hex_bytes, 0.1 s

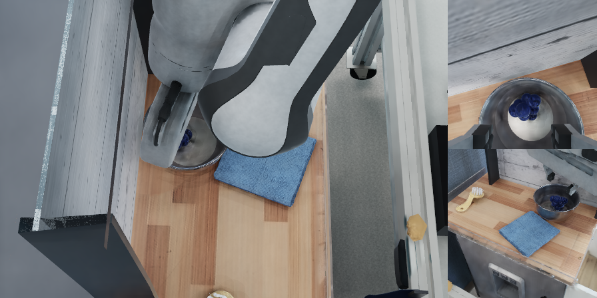R -53 713 331, -14 98 -11, 29 15 94, 48. Camera 798, 0 93 37, 100 0 0

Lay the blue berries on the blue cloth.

8077F78217DD7EE8005DB
